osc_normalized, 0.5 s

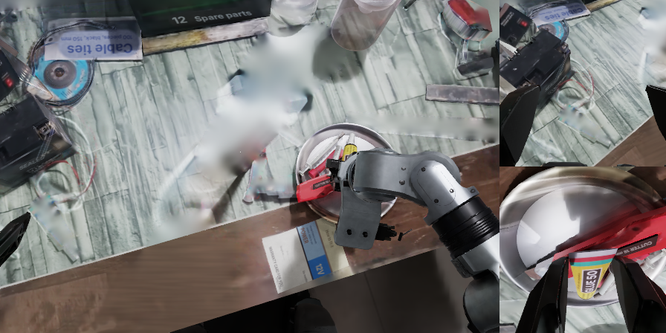R 292 -149 48, 13 -2 -99, 15 99 0, 31. L 219 290 190, 75 -28 -59, -31 -95 5, 82. Camera 159 1 713, 22 -1 -98, 3 -100 1

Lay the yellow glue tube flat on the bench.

[-0.002, -0.002, 0.285, -0.008, 0.004, 0.000, 0.52, 0.000, 0.000, 0.000, 0.000, 0.000, 0.000, -1.00]
